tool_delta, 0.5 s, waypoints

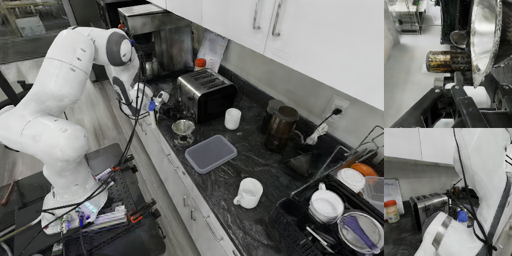R -24 634 787, 86 -1 -51, 0 100 -1, 34. Camera 719, -1 66 75, 100 1 0

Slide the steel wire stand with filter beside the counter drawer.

R495502508499497502497
